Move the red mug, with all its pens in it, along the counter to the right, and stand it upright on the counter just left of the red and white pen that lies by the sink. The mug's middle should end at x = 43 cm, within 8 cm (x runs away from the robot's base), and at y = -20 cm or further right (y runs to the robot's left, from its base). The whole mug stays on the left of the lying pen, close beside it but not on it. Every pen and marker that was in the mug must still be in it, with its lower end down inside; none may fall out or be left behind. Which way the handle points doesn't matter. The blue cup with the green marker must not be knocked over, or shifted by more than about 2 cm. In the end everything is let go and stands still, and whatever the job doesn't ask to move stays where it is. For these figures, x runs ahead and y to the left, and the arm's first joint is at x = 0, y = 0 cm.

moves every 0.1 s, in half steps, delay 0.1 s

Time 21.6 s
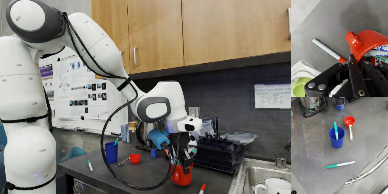C501 R535577404517598513482490598009e429453367

R507530500
R507530500
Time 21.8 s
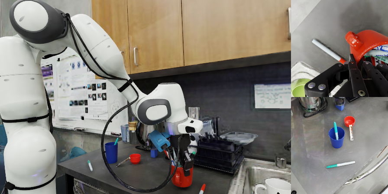C501 R536579403517598513482490598009e430453367

R504528501
R504522501
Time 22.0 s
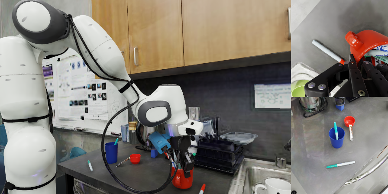C501 R536580403517598514482490598009e431453368

R504516501
R503512502
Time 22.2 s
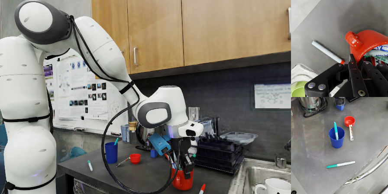C501 R536581403517598513482490598009e432453369

R503510502
R503510502
